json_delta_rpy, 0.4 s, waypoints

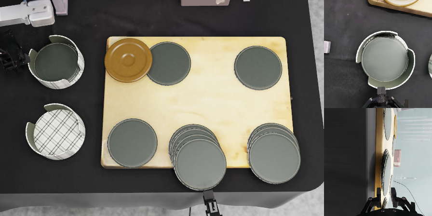R 224 -276 45, 94 20 -27, 26 6 96, 19. L 512 128 44, 7 -25 -97, -96 -27 0, 0. Camera 157 -201 873, 29 3 -96, 3 -100 -2

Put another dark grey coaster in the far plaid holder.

{"right": {"position": {"x": 22.8, "y": 4.1, "z": -3.3}, "rotation": {"roll": 0.1, "pitch": -0.2, "yaw": -0.3}, "grip": 0.29}, "left": {"position": {"x": 0.0, "y": 0.0, "z": -0.1}}}
